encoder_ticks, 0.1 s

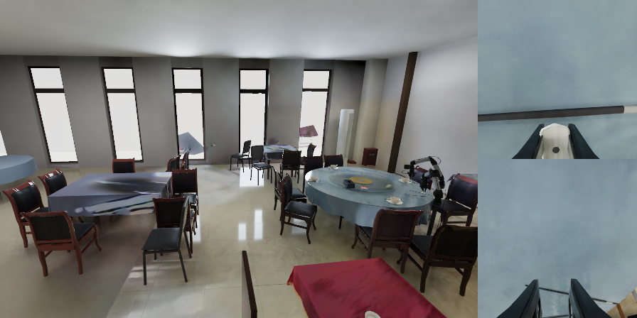R joints 12 118 92 -70 -15 78, 349 -281 60, -15 24 -96, -92 -40 4, 22. L joints -68 139 106 -52 9 26, 159 -55 -35, -11 -14 -98, -99 8 10, 17. Camera 17 3953 1235, 67 -69 -25, -72 -70 0
2185,3387,3095,1252,1875,2937,22,1278,3632,3259,1457,2151,2344,17

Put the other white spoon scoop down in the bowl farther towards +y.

2216,3367,3059,1272,1889,2934,22,1344,3440,3059,1536,2134,2259,0
